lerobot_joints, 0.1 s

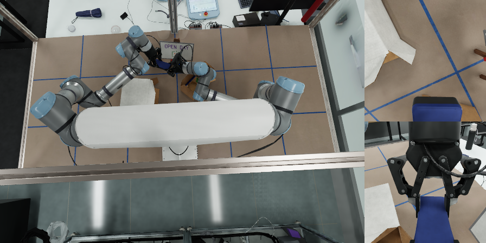R joints 34 -51 98 -45 99 20, 506 44 300, 39 67 -62, 86 -51 0, 50. L joints -53 -137 -89 -89 -147 -116, 544 107 280, -20 -35 -92, 86 -50 0, 46. Camera -189 -24 1645, 22 0 -98, -6 -100 -1
{"right_j1.pos": 33.5, "right_j2.pos": -51.2, "right_j3.pos": 98.0, "right_j4.pos": -45.1, "right_j5.pos": 99.4, "right_j6.pos": 20.1, "right_grip.pos": 57, "left_j1.pos": -53.4, "left_j2.pos": -136.6, "left_j3.pos": -89.4, "left_j4.pos": -88.8, "left_j5.pos": -146.7, "left_j6.pos": -116.5, "left_grip.pos": 53}

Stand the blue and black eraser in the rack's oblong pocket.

{"right_j1.pos": 33.6, "right_j2.pos": -51.2, "right_j3.pos": 97.9, "right_j4.pos": -45.2, "right_j5.pos": 99.4, "right_j6.pos": 20.1, "right_grip.pos": 11, "left_j1.pos": -53.4, "left_j2.pos": -136.6, "left_j3.pos": -89.4, "left_j4.pos": -88.8, "left_j5.pos": -146.6, "left_j6.pos": -116.5, "left_grip.pos": 15}
